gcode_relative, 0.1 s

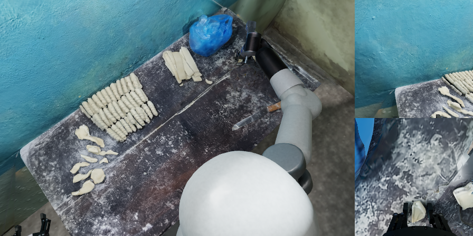R 463 -679 15, 24 -32 -92, -79 -61 0, 35. L 395 432 249, 93 -25 -28, -26 -97 0, 69. Camera 133 59 1021, 27 -24 -93, -66 -75 0

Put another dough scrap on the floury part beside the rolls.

T1 G91 G1 X-0.8 Y0.2 Z0.3 A0.0 B0.0 C0.0 S35.1
